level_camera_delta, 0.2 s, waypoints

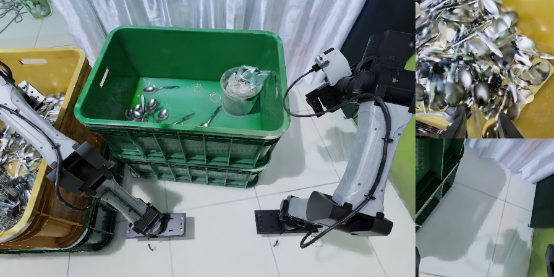R 311 477 409, -1 77 64, 85 -33 42, 98. L -513 515 391, -29 86 43, 67 -14 73, 26. Camera 941, -2 87 48, 100 2 0

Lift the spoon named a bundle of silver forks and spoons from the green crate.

R470470501512481484495 L567438513512518512503
